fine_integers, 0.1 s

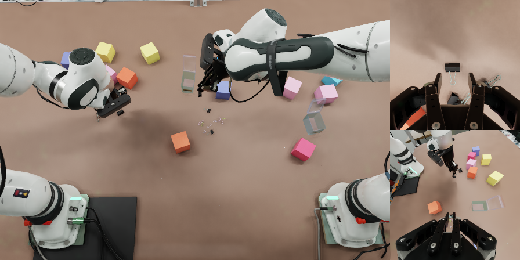R 376 1 213, -9 53 -84, 98 -9 -17, 15. L 373 351 56, 1 2 -100, -57 82 1, 47. Camera -95 17 1036, 35 1 -94, 0 -100 -1
37631,125,21288,-19780,-17217,-4012,1505,37344,35132,5633,-9299,29887,250,4653

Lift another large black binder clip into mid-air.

35609,-11301,19933,-23561,-15238,-1341,0,37936,34831,2096,-9392,30023,127,4628
